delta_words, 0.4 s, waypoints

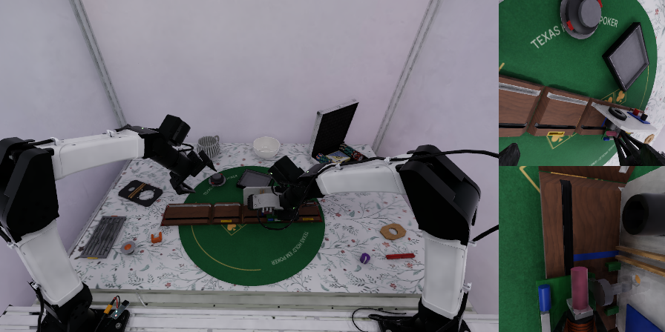R 88 611 490, -26 90 35, -3 -37 93, 19. L -150 518 543, 47 83 28, 71 -55 44, 94. Camera 655, 0 65 76, 100 0 0

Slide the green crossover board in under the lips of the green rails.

R left 1 down 5 away 6 tipleft 1 close 13 L right 0 tipaway 0 open 1
